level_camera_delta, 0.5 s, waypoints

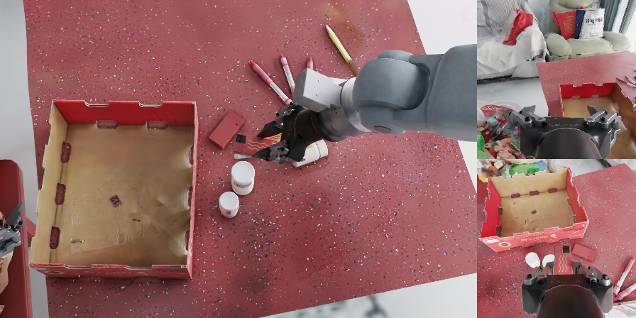R 34 905 372, -53 84 11, 20 0 98, 34. L -353 799 247, 8 57 82, 100 -1 -9, 101. Camera 1035, 0 93 36, 100 0 0

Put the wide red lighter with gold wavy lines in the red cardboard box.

R314502512502510506466
